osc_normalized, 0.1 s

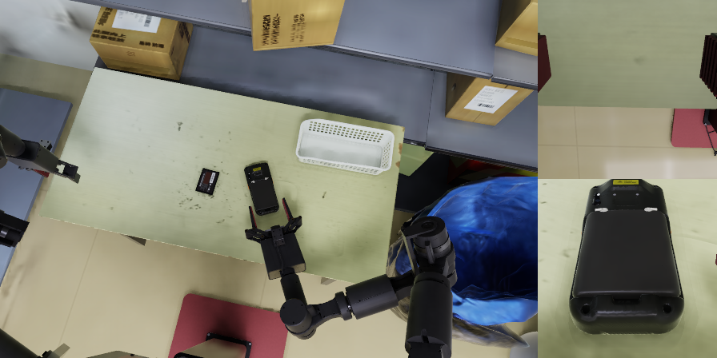R 438 -72 61, 82 41 -39, 44 -90 -1, 86. L 380 468 142, 3 0 -100, 2 -100 0, 75. Camera 149 -137 1238, 29 6 -95, 21 -98 0

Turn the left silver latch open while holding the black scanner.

[0.011, 0.002, -0.021, 0.000, 0.000, 0.000, -1.00, 0.000, 0.005, 0.002, 0.005, 0.001, 0.006, -0.44]
